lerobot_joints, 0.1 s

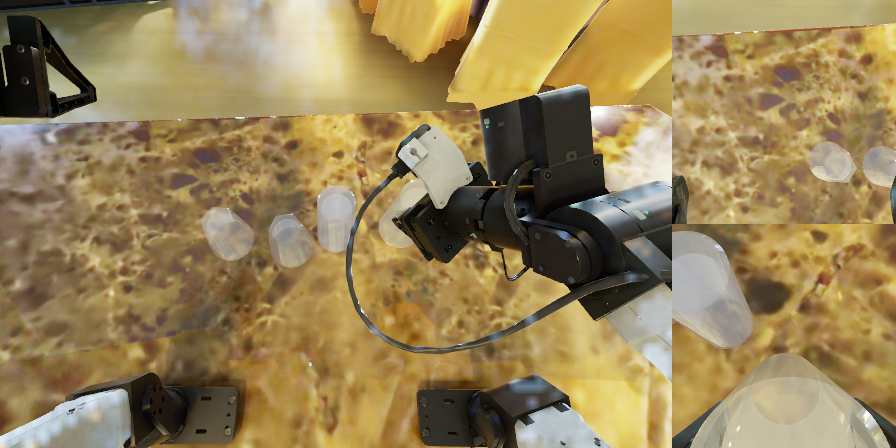R joints 17 62 49 -42 -12 -24, 260 -115 162, 47 35 -81, 69 -72 8, 58. L joints 12 77 100 -80 8 10, 290 270 329, 55 -2 -84, -1 -100 2, 98. Camera 68 -8 544, 40 0 -92, 1 -100 1
{"right_j1.pos": 17.2, "right_j2.pos": 61.6, "right_j3.pos": 48.7, "right_j4.pos": -42.5, "right_j5.pos": -11.7, "right_j6.pos": -24.4, "right_grip.pos": 60, "left_j1.pos": 12.0, "left_j2.pos": 77.1, "left_j3.pos": 99.7, "left_j4.pos": -80.4, "left_j5.pos": 7.5, "left_j6.pos": 10.0, "left_grip.pos": 100}

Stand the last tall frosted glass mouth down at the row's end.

{"right_j1.pos": 16.9, "right_j2.pos": 62.8, "right_j3.pos": 46.8, "right_j4.pos": -40.2, "right_j5.pos": -13.0, "right_j6.pos": -25.1, "right_grip.pos": 53, "left_j1.pos": 12.6, "left_j2.pos": 78.1, "left_j3.pos": 98.9, "left_j4.pos": -85.0, "left_j5.pos": 6.5, "left_j6.pos": 11.1, "left_grip.pos": 100}
